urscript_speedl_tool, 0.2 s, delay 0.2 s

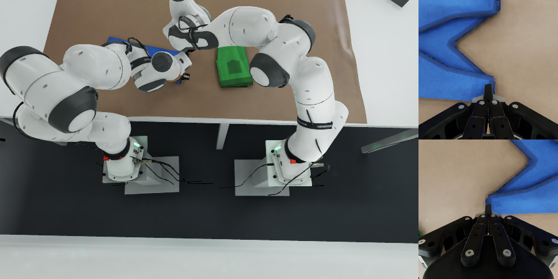R -100 1022 737, 0 100 0, -97 0 23, 0. L -137 1025 600, 5 93 37, 99 1 -16, 0. Camera 1055, 1 96 27, 100 -1 0

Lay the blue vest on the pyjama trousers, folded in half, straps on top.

speedl(in_tool([0.000, 0.000, 0.002, 0.00, 0.00, 0.00]), a=5) # right
rq_move(254) # right
speedl(in_tool([0.000, 0.000, 0.000, 0.00, 0.00, 0.00]), a=5) # left
rq_move(254) # left
